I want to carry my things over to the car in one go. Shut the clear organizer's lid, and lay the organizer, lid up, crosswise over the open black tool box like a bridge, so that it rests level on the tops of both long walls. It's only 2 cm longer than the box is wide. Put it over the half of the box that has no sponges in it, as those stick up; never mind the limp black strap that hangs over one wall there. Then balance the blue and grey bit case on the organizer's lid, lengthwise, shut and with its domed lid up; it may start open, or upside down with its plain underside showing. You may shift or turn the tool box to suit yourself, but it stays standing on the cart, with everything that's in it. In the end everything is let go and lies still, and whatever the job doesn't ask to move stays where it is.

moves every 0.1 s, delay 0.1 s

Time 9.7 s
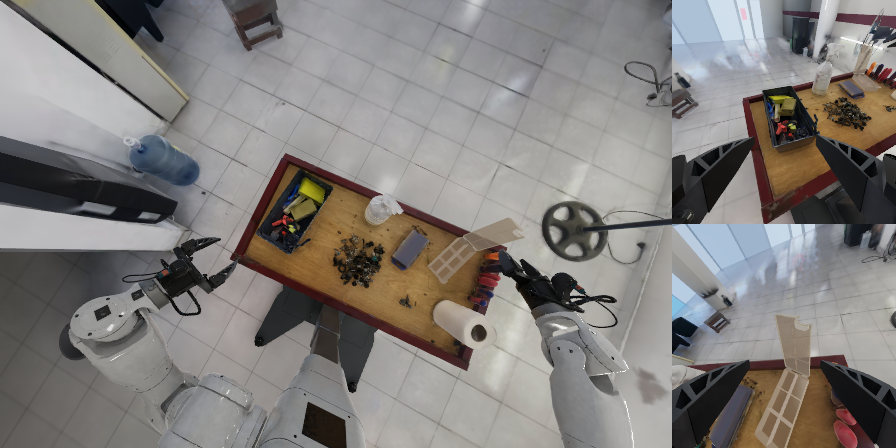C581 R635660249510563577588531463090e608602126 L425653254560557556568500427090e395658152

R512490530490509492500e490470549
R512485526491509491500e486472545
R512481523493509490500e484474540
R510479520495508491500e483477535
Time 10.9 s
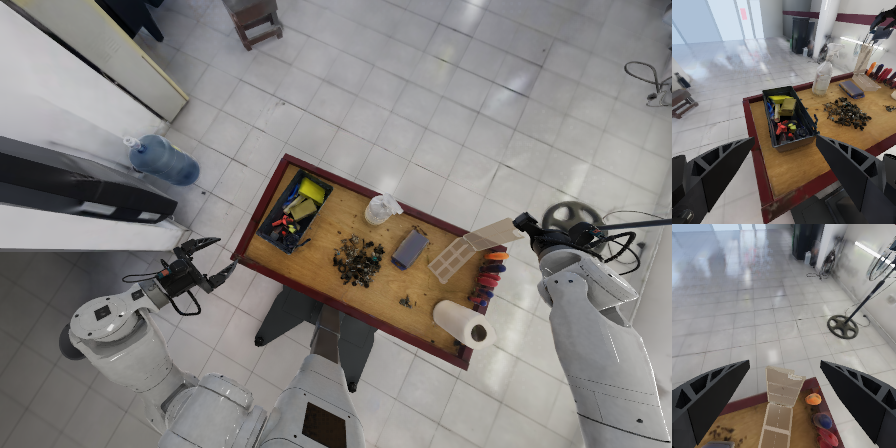C581 R643646268545570555577500437090e596580159 L425653254560557556568500427090e395658152

hold
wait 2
R501502501499501501460
R502504502498502502460
R504509504498504502460
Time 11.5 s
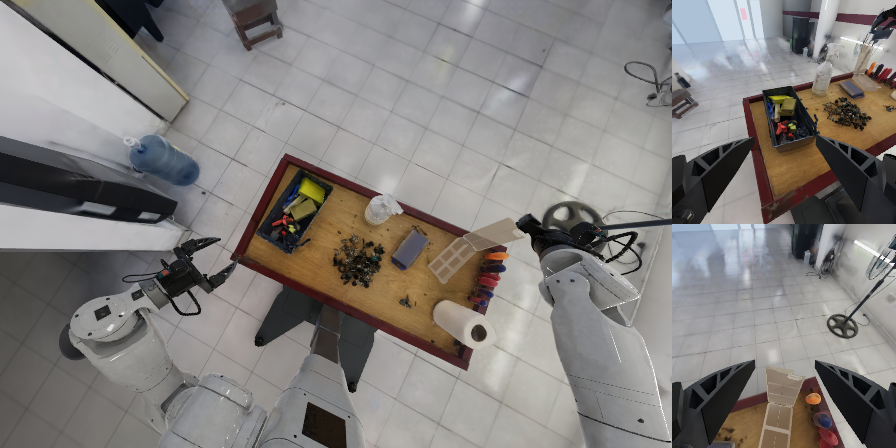C581 R644646268545571554577500436066e596581160 L425653254560557556568500427090e395658152

R506512506497505502476
R506514506496505503488
R506513506497506503500
R504508504499504502500
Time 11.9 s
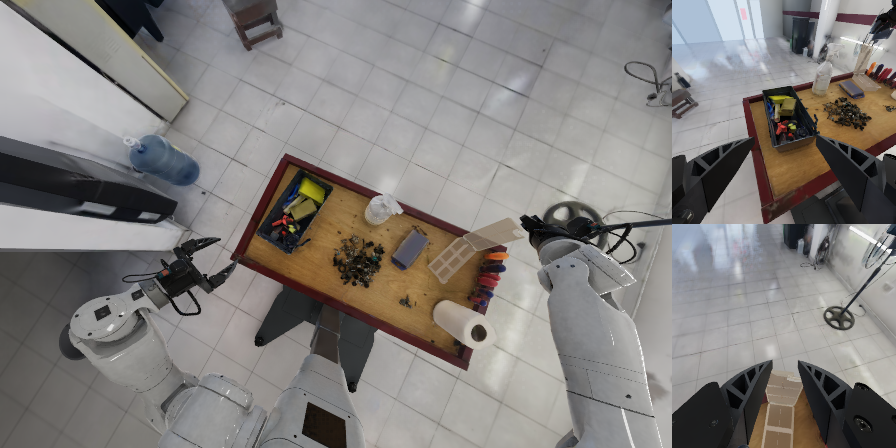C581 R646650270546575548572500431033e594584166 L425653254560557556568500427090e395658152

R503509504498503502500
R505511504497504502500
R503509504498503501500
R504508504498503502500
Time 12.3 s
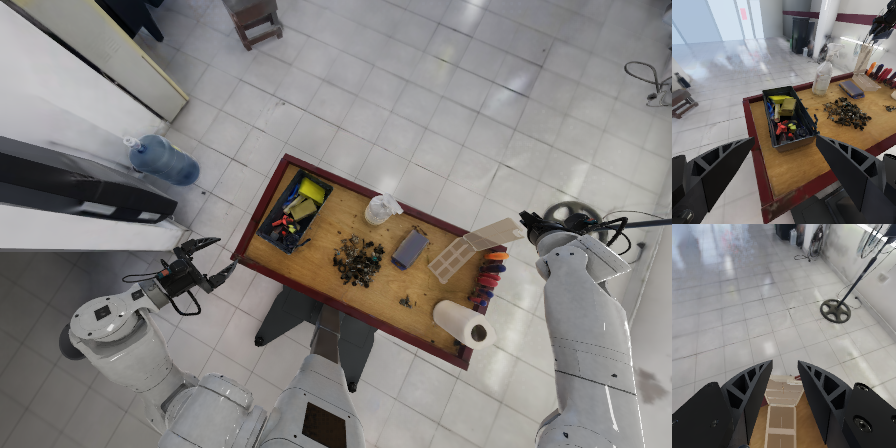C581 R648654271546578543568500427033e591588172 L425653254560557556568500427090e395658152

R505511504498504502500
R504509504499503501500
R503509504
R505510505
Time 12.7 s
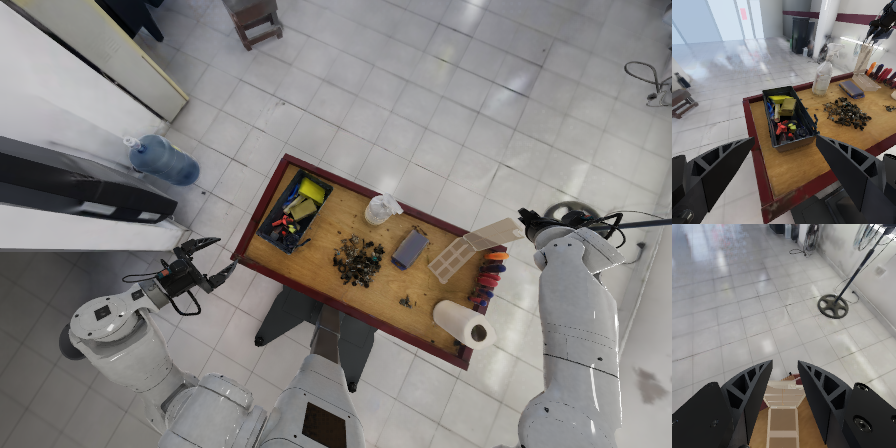C581 R650657273546579540565500424033e589592176 L425653254560557556568500427090e395658152

R503509503e499514506
R503509503e499515506
R504511505
R506515505
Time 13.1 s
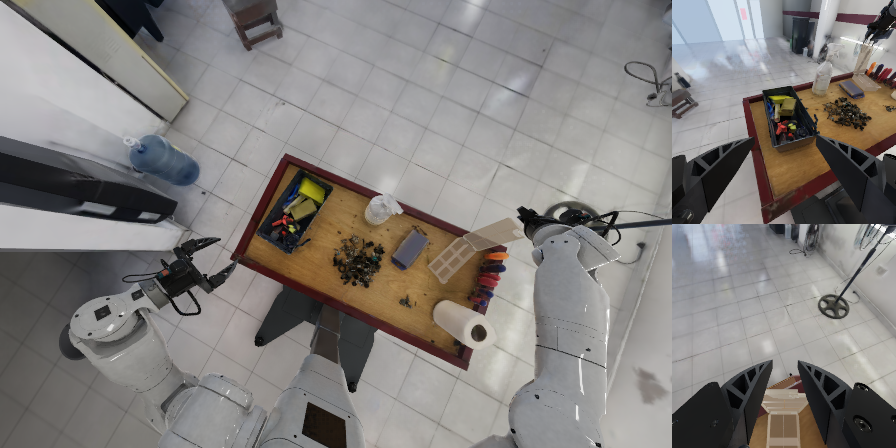C581 R651660274546579540565500424033e589597179 L425653254560557556568500427090e395658152

R505514505
R504509503
R502507501e494512507
R502508502
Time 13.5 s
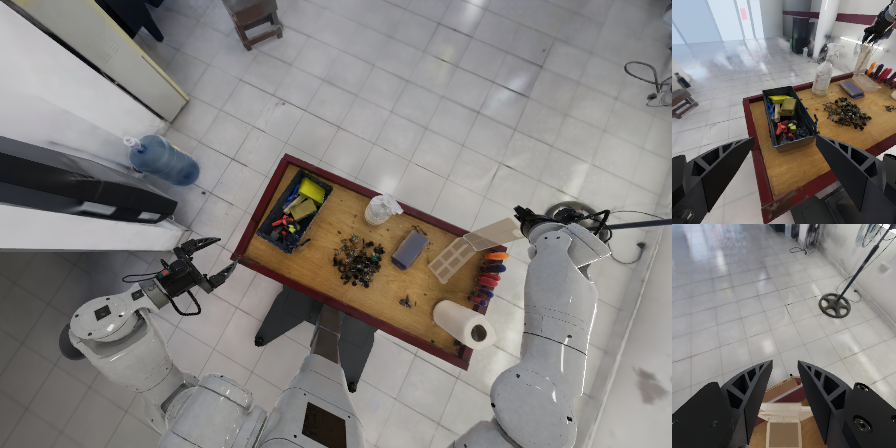C581 R653664276546579540565500424033e587602182 L425653254560557556568500427090e395658152

R497505498e502500498
R493500494
R490495492
R488495491
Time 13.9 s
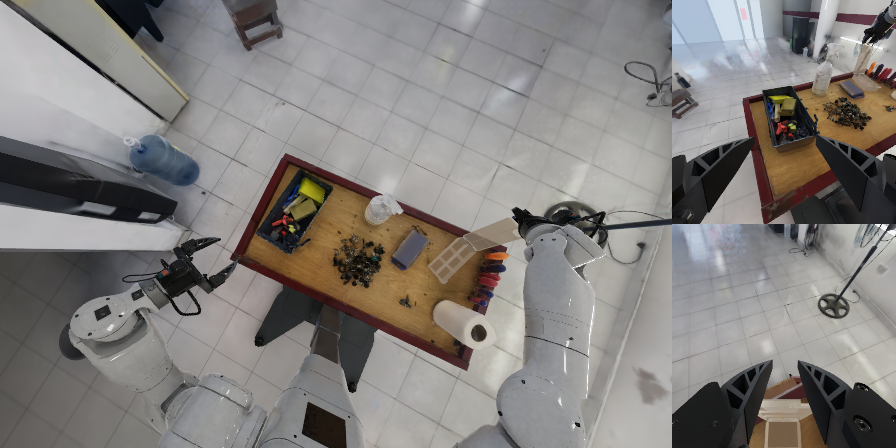C581 R652665275547579540565500424033e588600180 L425653254560557556568500427090e395658152

R492497495
R492497495
R490497492
R493497494
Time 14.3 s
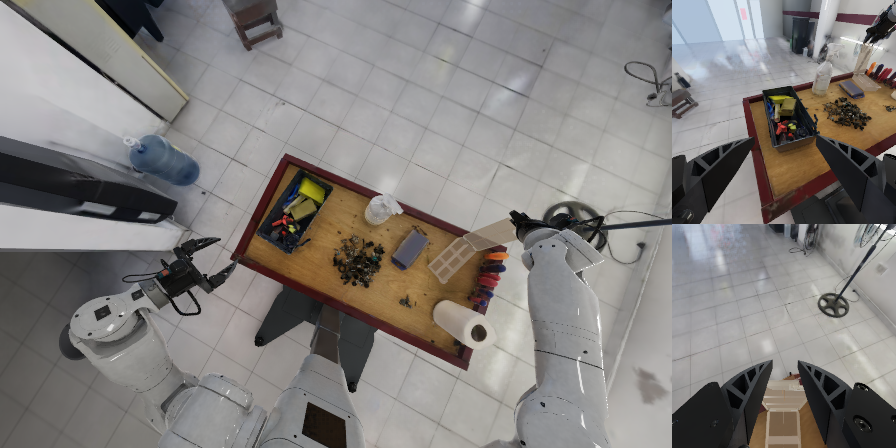C581 R649663272546579540565500424033e591595175 L425653254560557556568500427090e395658152

R493498494
R491498492
R492499494
R492499493
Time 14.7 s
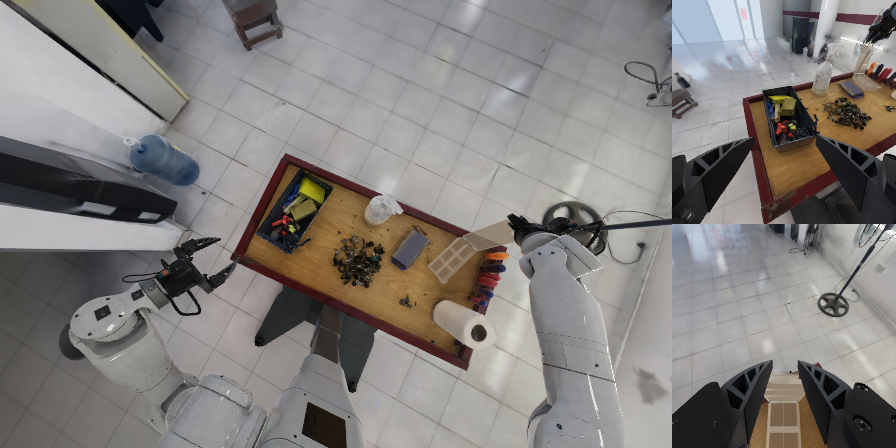C581 R646662270546579540565500424032e594592171 L425653254560557556568500427090e395658152

R490499491
R493500493
R493501493
R491500491499500501500
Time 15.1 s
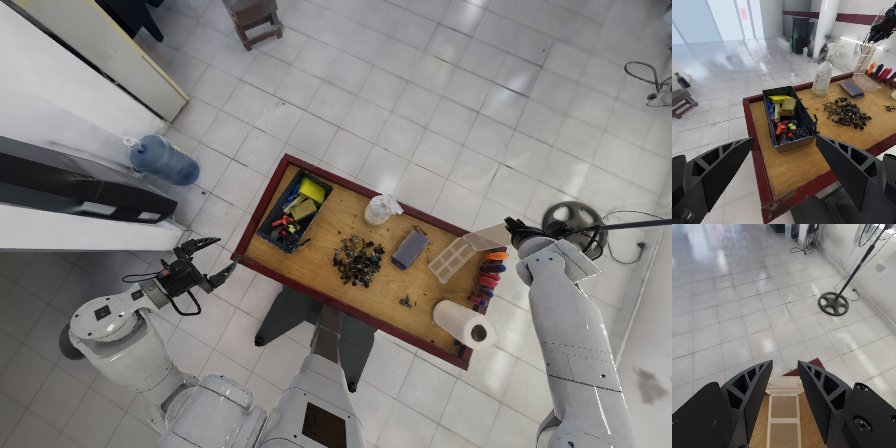C581 R643661267546579540565500424032e595589168 L425653254560557556568500427090e395658152

R493501494e505502493
R493500494e505502492
R489501492
R492500494
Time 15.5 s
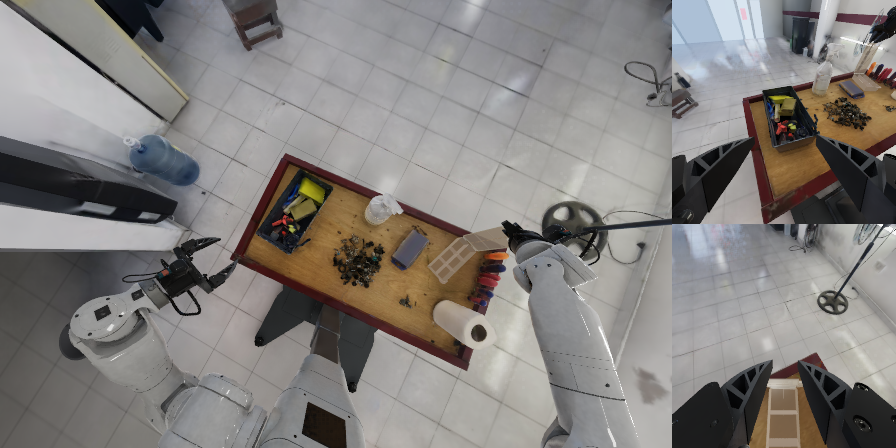C581 R640661264546580539565500424032e597589164 L425653254560557556568500427090e395658152

R492500494
R491501492
R493501494
R493502493
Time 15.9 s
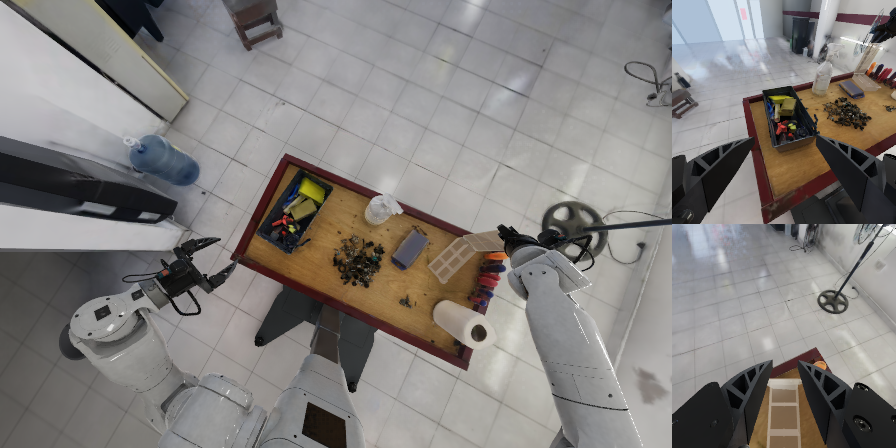C581 R636661262545580540565500424032e598588161 L425653254560557556568500427090e395658152

R491503491
R493503493
R493503493499500501500
R491503491
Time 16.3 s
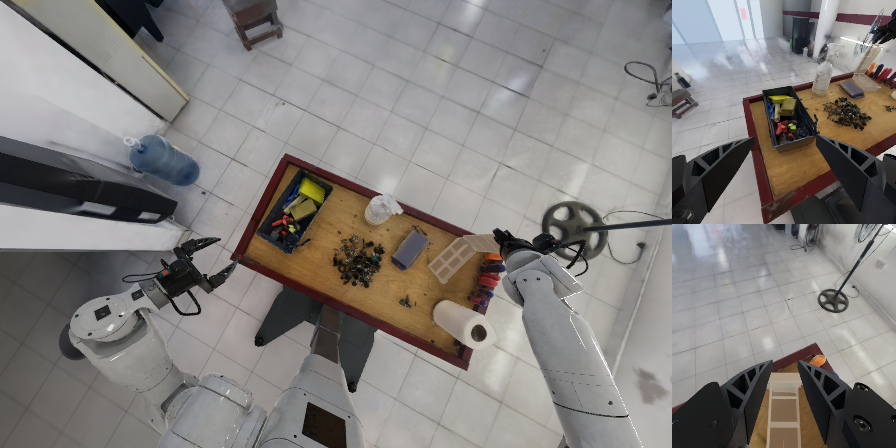C581 R633661259545580539565500424032e599587159 L425653254560557556568500427090e395658152

R493503494
R493503494
R491504491
R493503493
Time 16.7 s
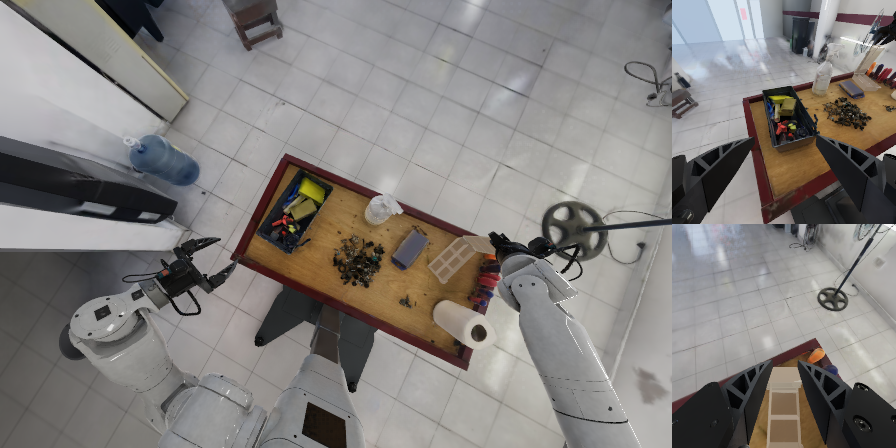C581 R630662257545580539565500424032e600586157 L425653254560557556568500427090e395658152

R494505494
R493507493499500500500e504506495
R490510491e505507494
R489511491
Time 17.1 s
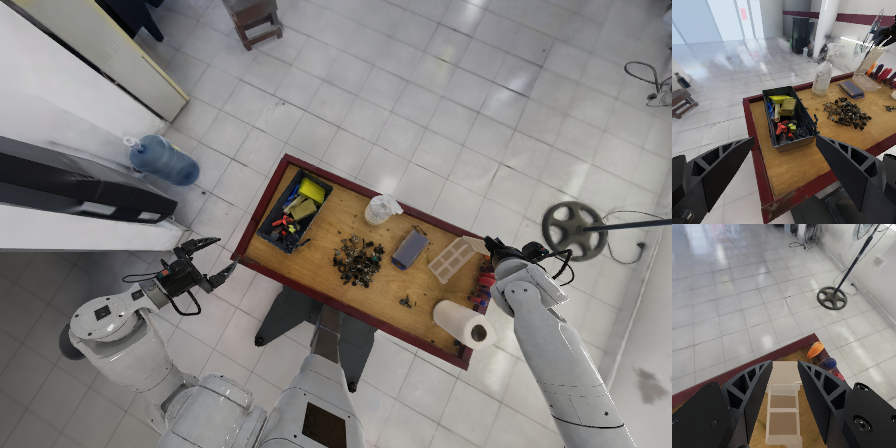C581 R627664254545580539565500424032e601587154 L425653254560557556568500427090e395658152

R493507494
R494507494
R493509493
R495507494
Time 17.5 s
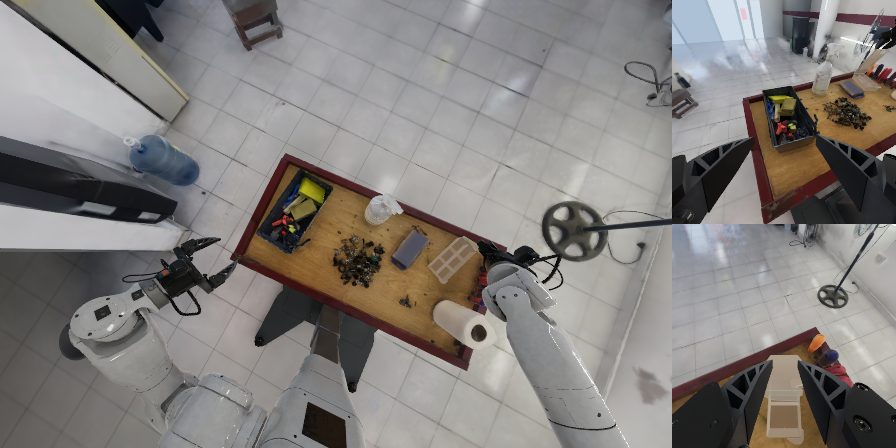C581 R624666252545581539565500424032e602588153 L425653254560557556568500427090e395658152

R495507494499500501500
R493509493
R494507494
R494508493
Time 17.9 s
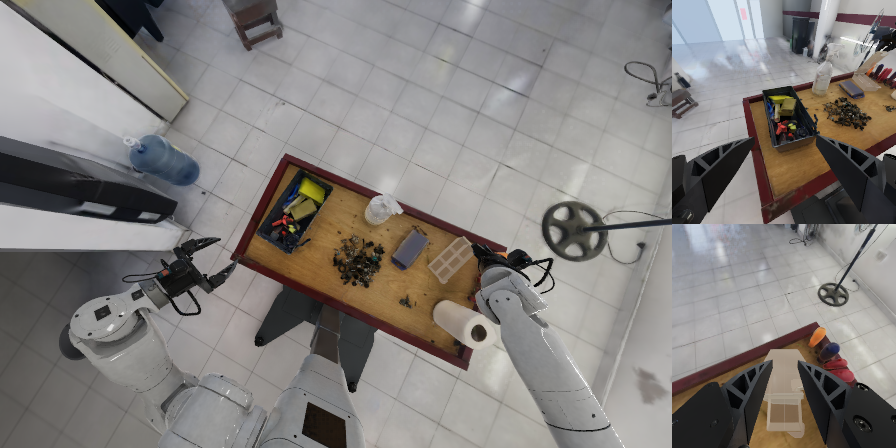C581 R622669250544581538565500424032e603589151 L425653254560557556568500427090e395658152

R493510492
R495508494
R496510495
R496513495
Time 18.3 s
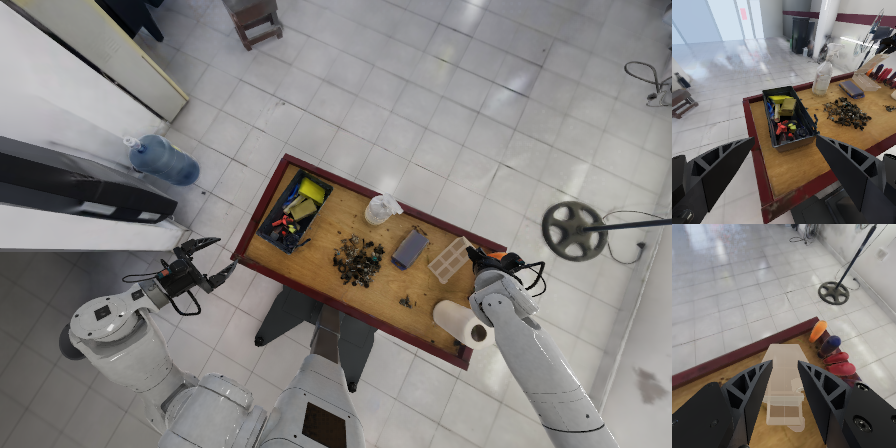C581 R620671248544581539565501424032e603589151 L425653254560557556568500427090e395658152

R495517494
R496517496
R498512497
R498512497
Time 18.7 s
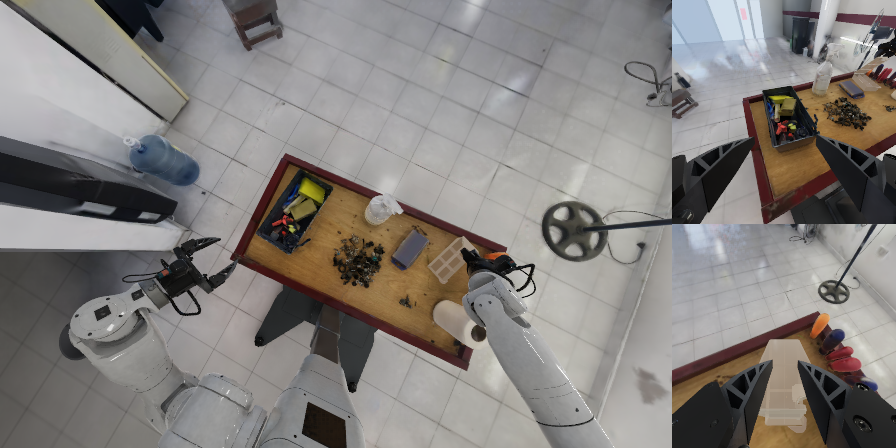C581 R618676246544581538565501424032e603591151 L425653254560557556568500427090e395658152

R497514497499500501500
R497512496
R497512497
R497514498
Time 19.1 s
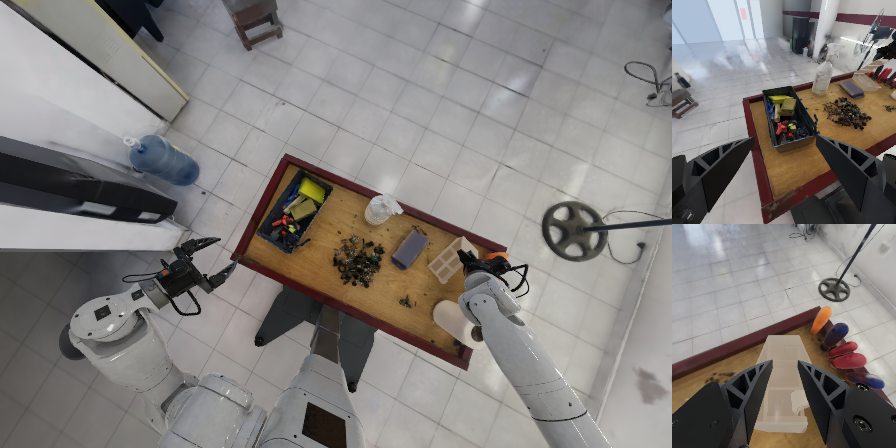C581 R618680246544581538565501424032e604592152 L425653254560557556568500427090e395658152

R497512497
R499512498
R499515500
R500512499
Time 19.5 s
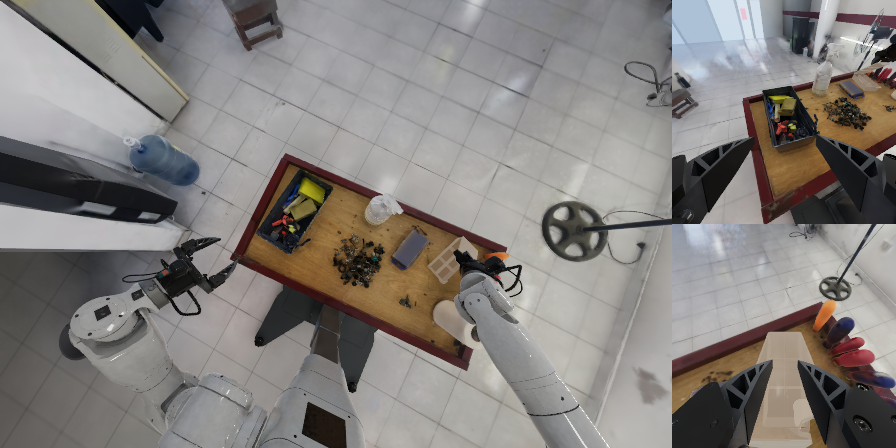C581 R617684245544582538565501424032e604593153 L425653254560557556568500427090e395658152

R501510499
R501512500
R500512499
R501511499499500500540
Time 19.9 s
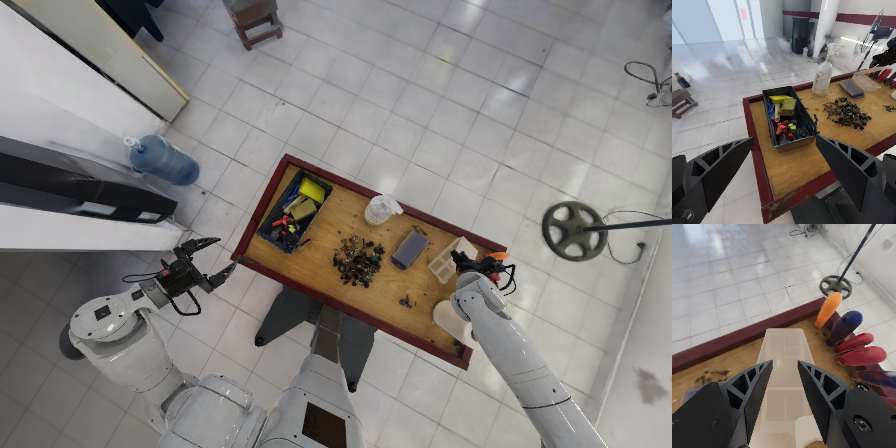C581 R617688245543582538565501424032e603595154 L425653254560557556568500427090e395658152

R501510499499500500540
R501511499499500500540
R501508499500500499525
R501508499500500499512
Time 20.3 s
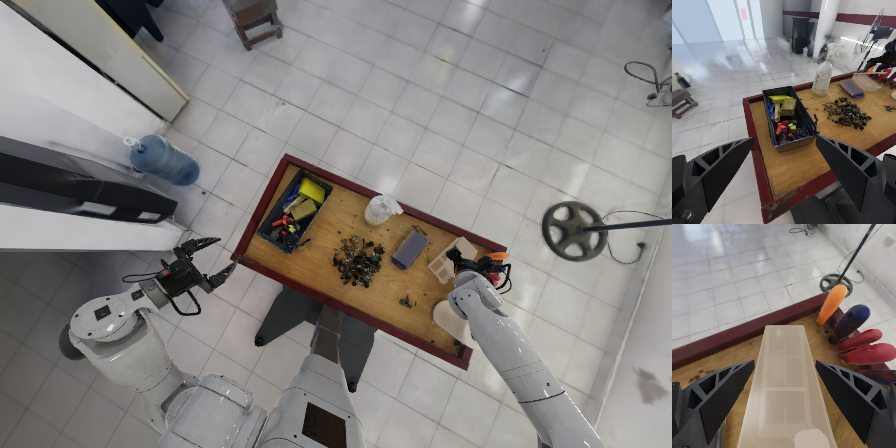C581 R617691245544582537565500424082e603596155 L425653254560557556568500427090e395658152

R499509499
R499509499
R501508499
R501507499
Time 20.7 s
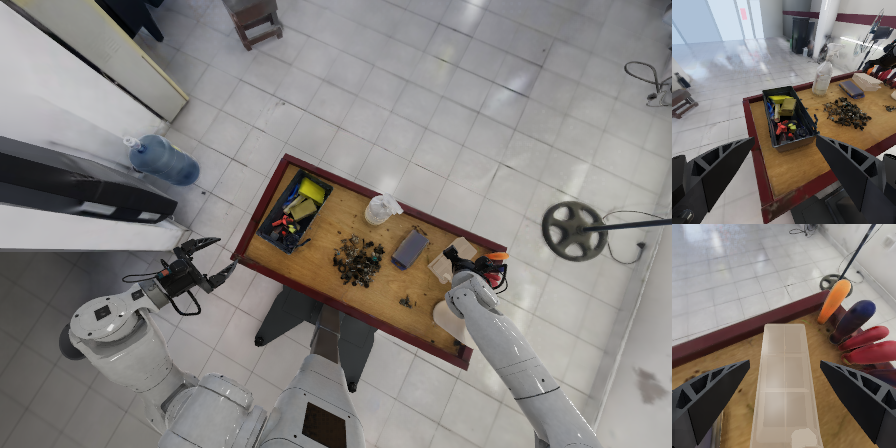C581 R617694245544582538565500424089e603597156 L425653254560557556568500427090e395658152

R501507499
R501506500
R501506500
R501505500
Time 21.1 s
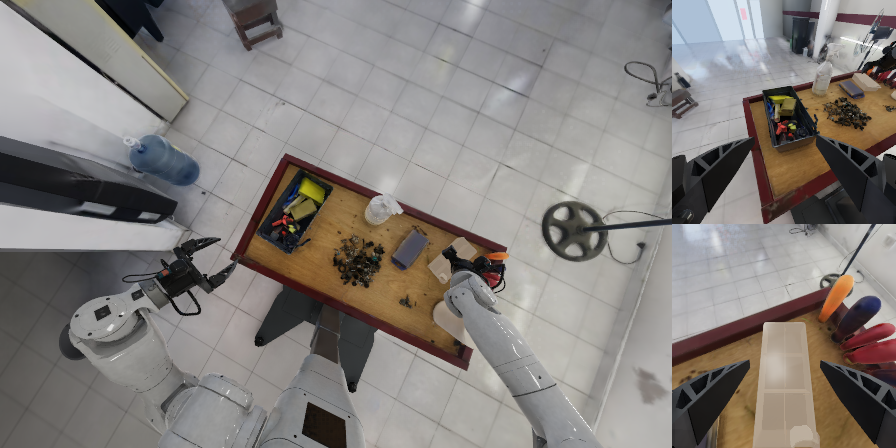C581 R617696245544582538565500424089e603598157 L425653254560557556568500427090e395658152

R501505499
R501506499
R501506499
R501506499
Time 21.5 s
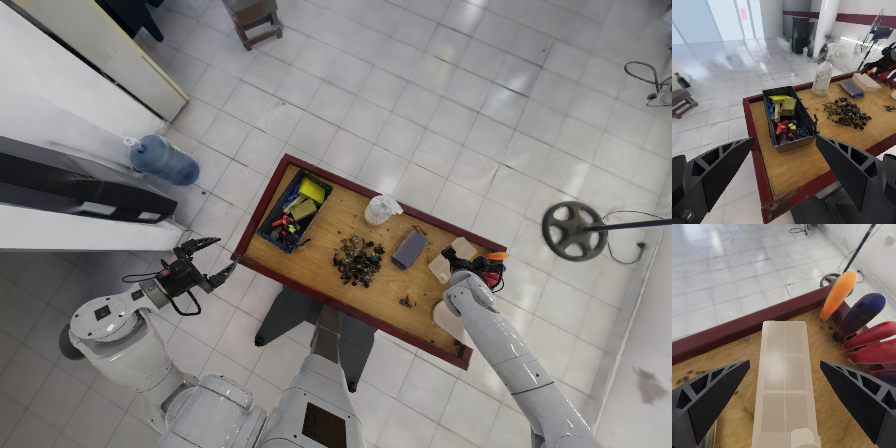C581 R617697245544582538565500424089e603599157 L425653254560557556568500427090e395658152

R501504499
R500504499
R500505500
R501506500
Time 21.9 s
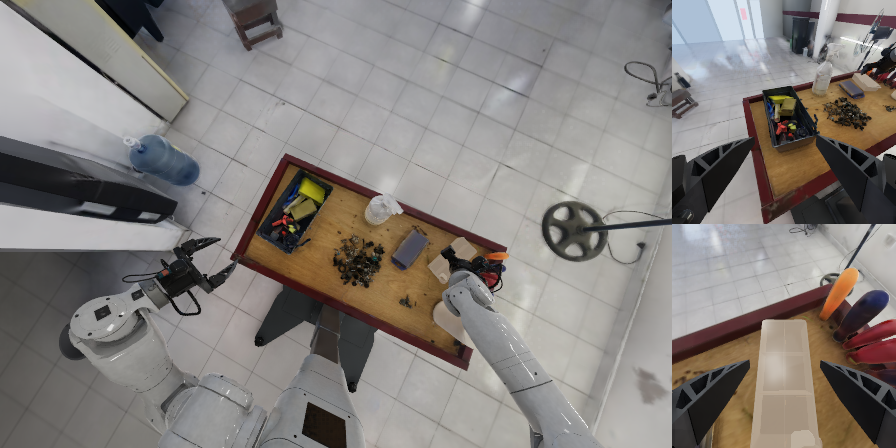C581 R617698245544582538565500424089e603599158 L425653254560557556568500427090e395658152

R501505500
R501504499
R500503499
R501502499
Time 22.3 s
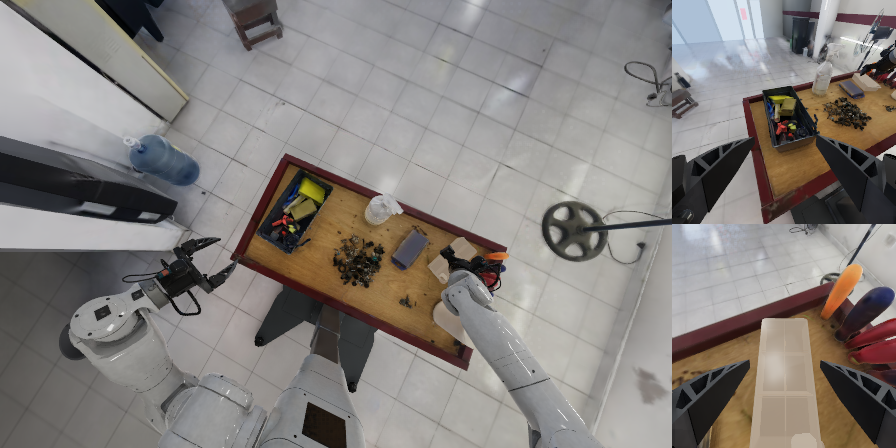C581 R617699245544582538565500424089e603600158 L425653254560557556568500427090e395658152

R501502499
R500502499
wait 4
R500502500
R500504500
R499509500
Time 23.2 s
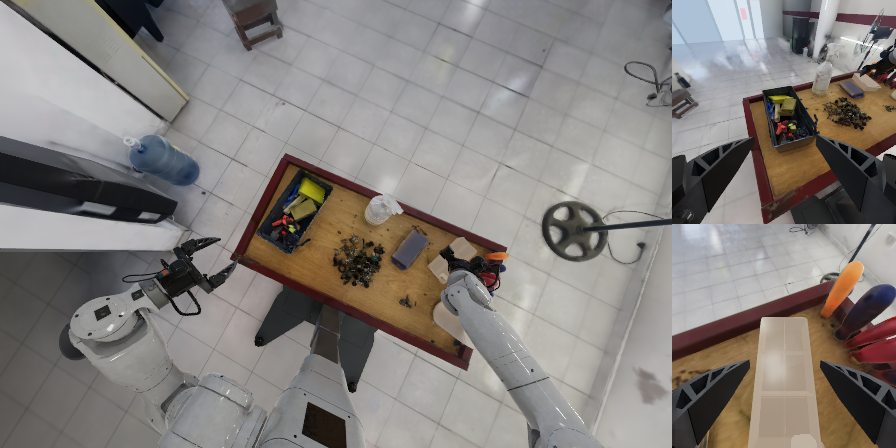C581 R617700245544582537565500424089e603600159 L425653254560557556568500427090e395658152

R499512500
R500514499
R501514500
R500513500
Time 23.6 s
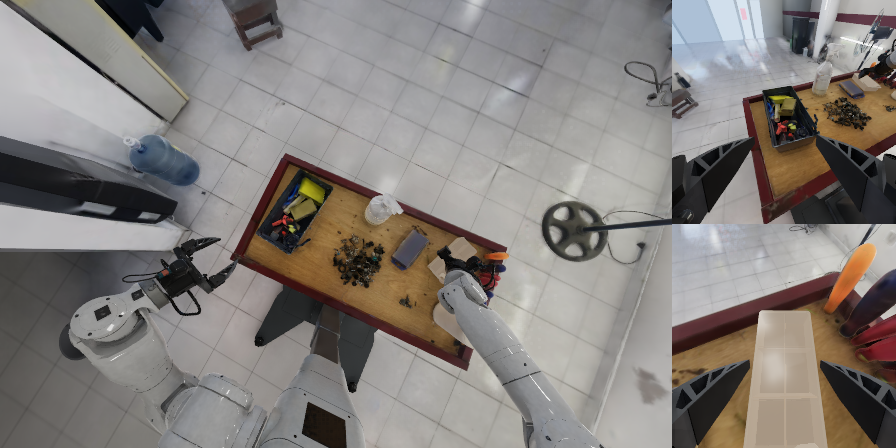C581 R617705245544582537565500424089e602603160 L425653254560557556568500427090e395658152

R500512500
R500508500
R500505500
R500502501500500500475
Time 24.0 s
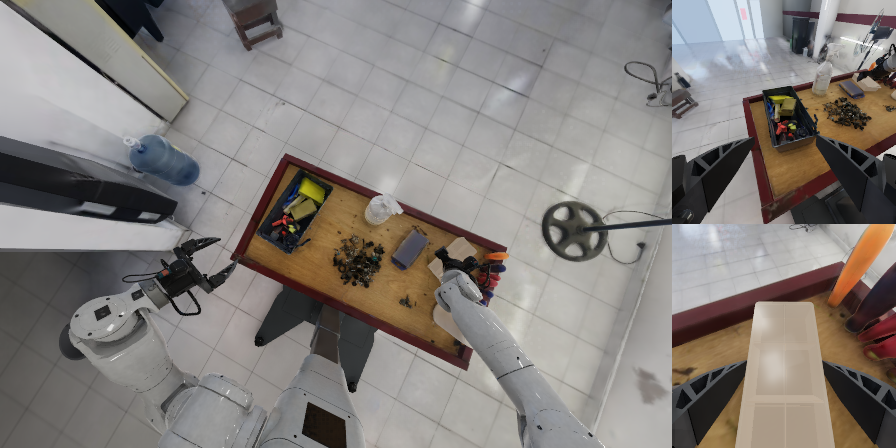C581 R617709245544582537565500424089e602605162 L425653254560557556568500427090e395658152

R500501500500500500475
R500500500500500500486
R500500500500500500486
R500500500500500500486
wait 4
R500497500
R500494500
R500488501
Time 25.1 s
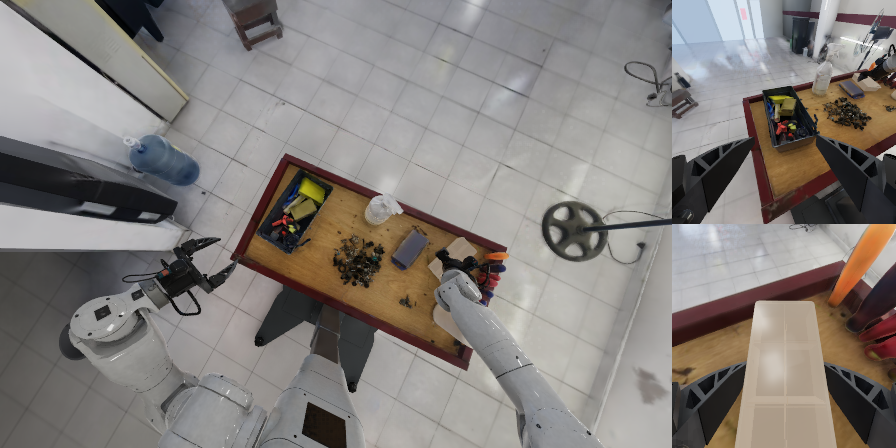C581 R617709245544582537565499424079e602605162 L425653254560557556568500427090e395658152

R500485501
R500489501
R499489501
R499486501
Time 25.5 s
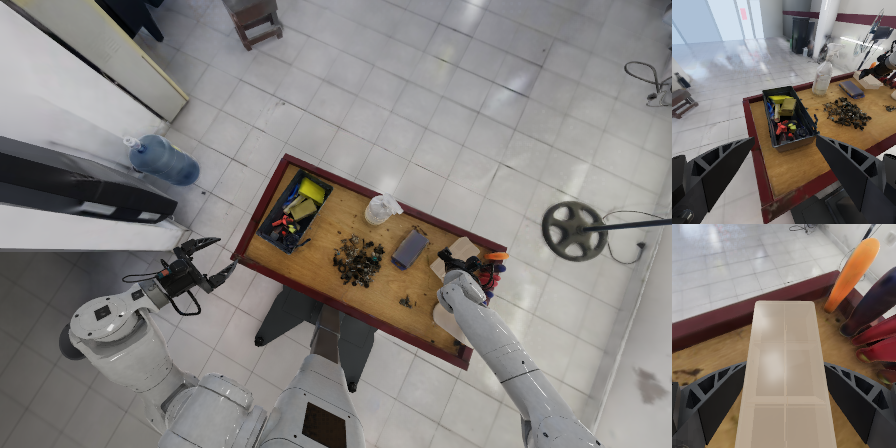C581 R617705245544582537565499424079e602603161 L425653254560557556568500427090e395658152

R499488502
R499488501
R499486500
R500488502
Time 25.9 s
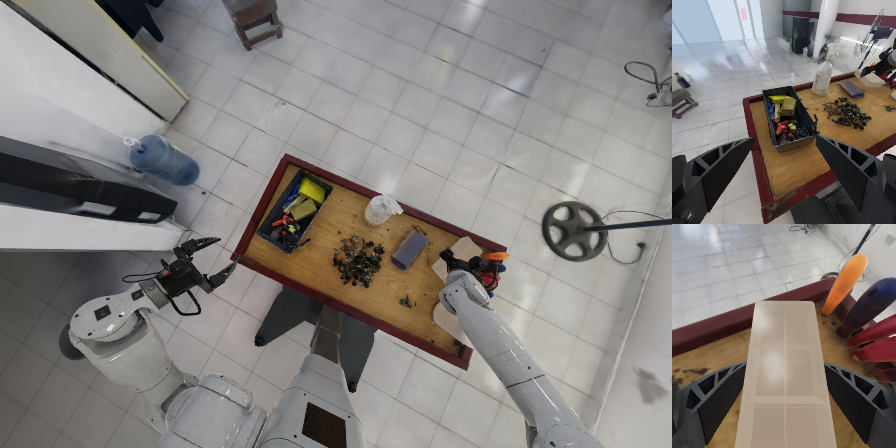C581 R617701245544582537565499424079e603601159 L425653254560557556568500427090e395658152

R499488502
R499486501
R499489502
R499492501
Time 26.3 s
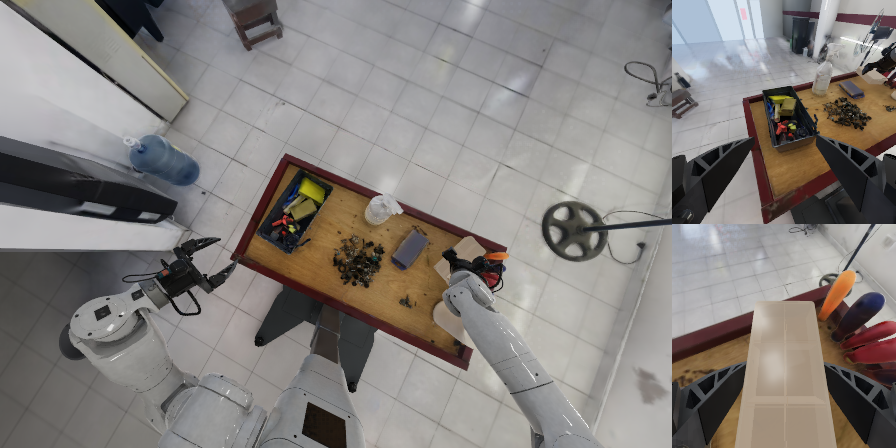C581 R617697245544582537565499424079e603599158 L425653254560557556568500427090e395658152

R499492500
R500493501
R499496501
R499498501
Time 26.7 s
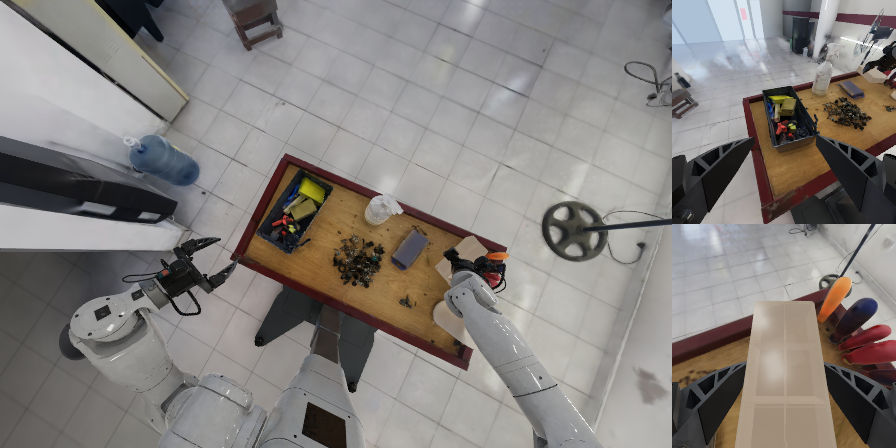C581 R617695245544582537565499424079e603598157 L425653254560557556568500427090e395658152

R499498501
R499498501
R499498501
R500498501
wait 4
R474498511500491501490e498499505
R408492531499469502490e491496519
